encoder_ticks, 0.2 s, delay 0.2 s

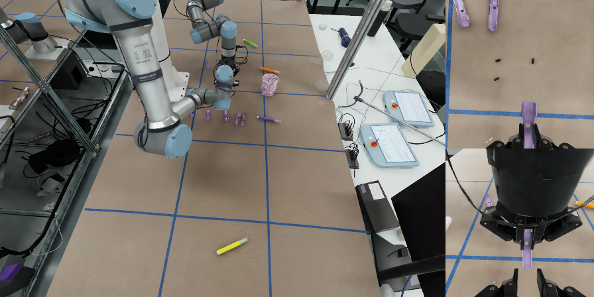R joints 29 -66 90 -30 117 -3, 376 -66 94, 1 64 -76, 100 -1 0, 32. L joints -24 -140 -88 -86 -106 -163, 377 -1 80, 0 0 -100, 100 -1 0, 16. Camera 419 -1125 1005, -3 56 -83, 100 7 1
2373,1297,3069,1711,3382,2009,32,1777,457,1042,1075,842,191,16

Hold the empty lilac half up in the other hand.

2360,1335,3036,1706,3369,2010,32,1777,457,1042,1075,842,190,0
